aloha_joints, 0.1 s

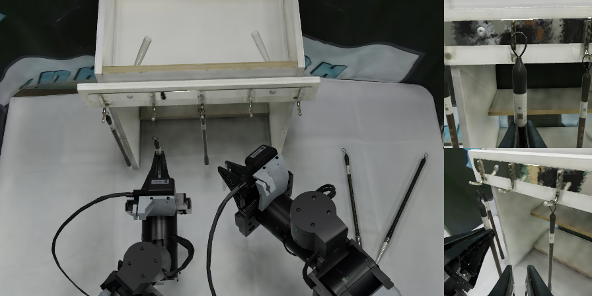R joints 37 79 64 3 -7 5, 353 -9 324, 71 68 -21, 67 -73 -11, 12. L joints -42 91 42 61 -42 8, 392 105 277, 99 3 15, 3 -100 -1, 7. Camera 79 3 1058, 39 0 -92, -1 -100 0
[-0.727, 1.582, 0.726, 1.062, -0.739, 0.145, 0.07, 0.646, 1.379, 1.122, 0.046, -0.118, 0.085, 0.12]

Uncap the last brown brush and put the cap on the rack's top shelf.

[-0.732, 1.602, 0.714, 1.085, -0.749, 0.148, 0.00, 0.608, 1.341, 1.206, -0.045, -0.096, 0.052, 0.00]
